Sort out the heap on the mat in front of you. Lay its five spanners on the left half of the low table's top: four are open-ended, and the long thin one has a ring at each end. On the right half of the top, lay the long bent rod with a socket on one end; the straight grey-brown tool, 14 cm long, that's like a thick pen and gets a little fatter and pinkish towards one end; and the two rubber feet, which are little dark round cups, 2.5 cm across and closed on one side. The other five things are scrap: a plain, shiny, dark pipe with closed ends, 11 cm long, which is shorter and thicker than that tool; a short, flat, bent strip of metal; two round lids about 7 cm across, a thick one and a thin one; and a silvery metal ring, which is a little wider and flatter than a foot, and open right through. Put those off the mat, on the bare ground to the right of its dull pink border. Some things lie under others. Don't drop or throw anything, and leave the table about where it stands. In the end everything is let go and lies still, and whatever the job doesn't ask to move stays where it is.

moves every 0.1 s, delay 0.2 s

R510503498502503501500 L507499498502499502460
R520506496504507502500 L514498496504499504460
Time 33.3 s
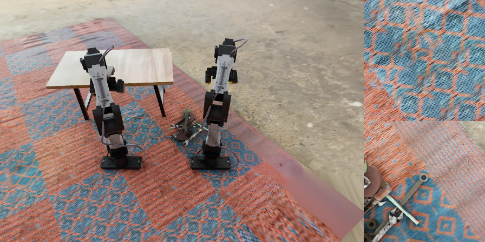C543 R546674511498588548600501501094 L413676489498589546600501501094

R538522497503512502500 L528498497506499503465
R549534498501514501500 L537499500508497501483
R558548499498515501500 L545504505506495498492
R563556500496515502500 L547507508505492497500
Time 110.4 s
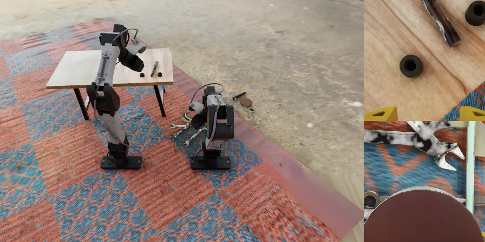C543 R528731496472591530569497573063 L445657516531577556581509442037

R579485534507505500490 L546553464494497499500
R579486533506506500490 L549552461495494497500
R580486532505508500490 L548549460496491497500
R581487531504510499490 L547549463496489498500
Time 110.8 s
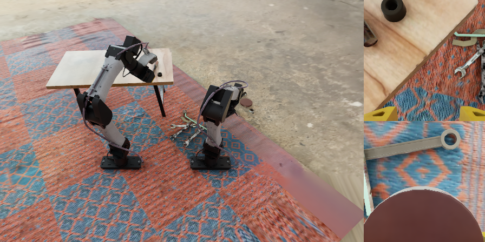C543 R556730506477591534579497561063 L466669502542574552573506432037

R583487530503512499490 L547551466496488499500
R584489528502513499490 L548557468497487501500
R587490526501514498490 L549560469498487503500
R586491526500515498490 L538563474498488506500
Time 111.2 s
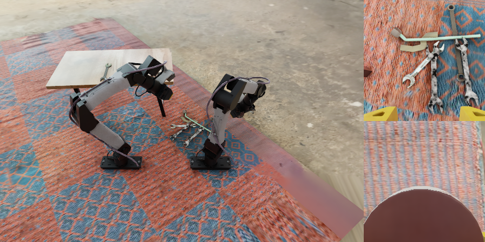C543 R584729516483591537588497548063 L488681485550572549570501428037

R586491526500516499490 L527564479498490509500
R577504526501516499490 L511554486497492509500
R570516525502515499490 L504545490496495509500
R542533517500511502490 L498532497498495507500
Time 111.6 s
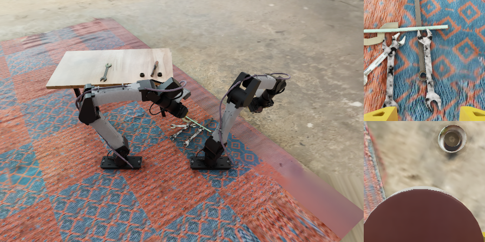C543 R612729525490592539594496534063 L502696473547575546570500428037

R522543513500507503490 L496524501499496506500
R504539507499504503507 L495520503500496506500
R494533505498501504500 L495519504500496506500
R489526502498500504500 L495519504500496506500
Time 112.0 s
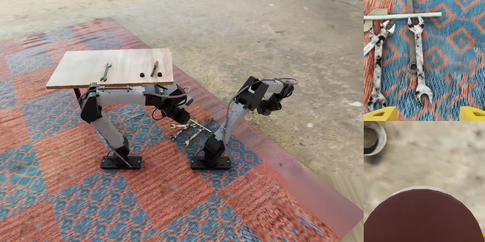C543 R623742531493592539597497525063 L502700471546577544570499429037

R491521504499499503500 L495519504501497506500
R493513504 L495518504501497506500
R495508503 L495519504501497506500
R496505502 L494519504501497506500
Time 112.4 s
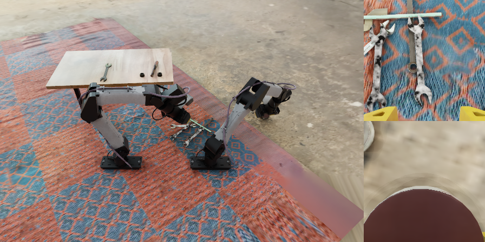C543 R621748531491592538597499525064 L503700471546577545571498429037

R497505501 L494519504501497507500
R497505501 L494518504501497507500
R497505501 L494518504501497506500
R497505501 L495518504501497506500
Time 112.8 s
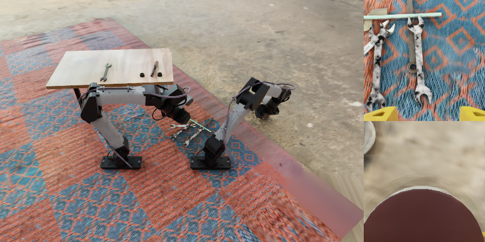C543 R621748531491592538597499525064 L503700471546577545571498429037

R497505501 L494518504501497506500
R497505501 L494518504501497506500
R497505501 L494518504501497506500
R497504501 L494518504501497506500
R497502502 L494518504501497506500
R498500502 L496514504501497506500
R498500502 L497509504501497504500
R498500501 L498504502
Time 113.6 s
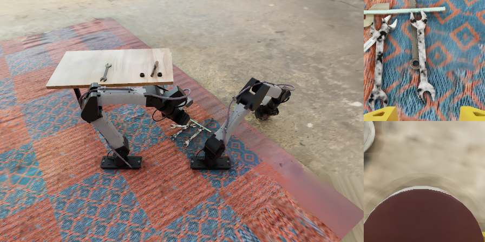C543 R621750531490592537597500525064 L502703472543578545571501430037

R498500501 L498502502
R498500501 L498502501
R498499501 L498502501
R498500501 L498502501
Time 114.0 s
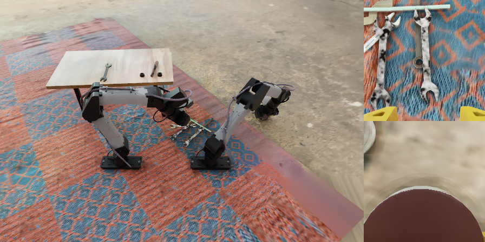C543 R621750531490592537597500525064 L502704472542578546572502431037

R498499501 L498502501
R498499501 L498502501
R498499501 L498502501
R498499501 L499502501
R499499501
R499499502
R499499502
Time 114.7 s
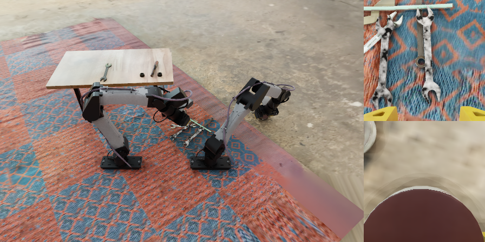C543 R621750531490592537597501525064 L501704472541579546573503431037

R499499502
L502508509500499500500
L505516517500497499500
L515533525501497499500
L522546529
L526557531501500502500
L527561531501501502500
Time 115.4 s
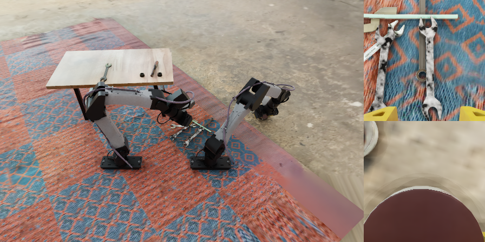C543 R620750531489592537597501525064 L507712479541576550576501435037

L523557525
L517554520499503502500
L511544513499503501500
L508538509499503501500
